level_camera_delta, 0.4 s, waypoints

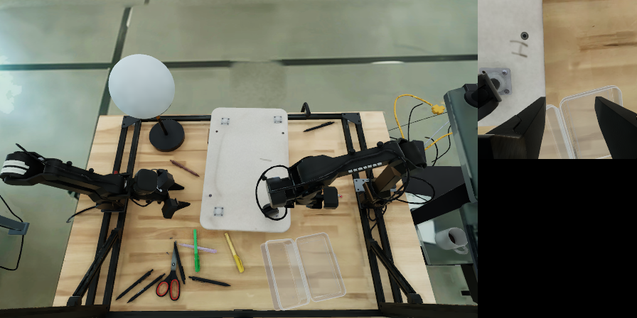R 176 846 256, 7 100 0, 100 -7 -6, 35. L -217 991 335, 78 62 10, -39 35 85, 80. Camera 1023, -1 90 44, 100 1 0

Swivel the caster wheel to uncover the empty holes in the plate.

R491495503485534502507 L500500500500500500500
